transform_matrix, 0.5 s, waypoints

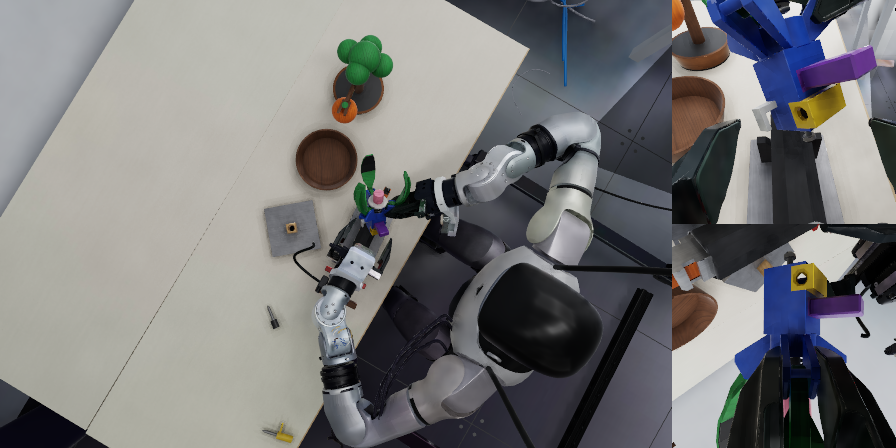R 240 -42 162, 59 64 -49, -25 73 64, 16. L 245 15 122, 5 -94 -35, -100 -6 2, 70. Camera 293 65 1083, 2 -3 -100, -83 -56 0
right matrix: -0.768 -0.254 0.588 0.240 0.251 0.725 0.641 -0.042 -0.589 0.640 -0.493 0.162; gripper: 0.016
left matrix: 0.039 -0.998 0.054 0.245 -0.345 -0.065 -0.936 0.015 0.938 0.018 -0.347 0.122; gripper: 0.070

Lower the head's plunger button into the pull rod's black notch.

right matrix: -0.750 0.223 0.623 0.237 0.654 0.397 0.644 -0.102 -0.103 0.890 -0.444 0.148; gripper: 0.002
left matrix: 0.037 -0.998 0.055 0.245 -0.345 -0.064 -0.936 0.015 0.938 0.016 -0.347 0.122
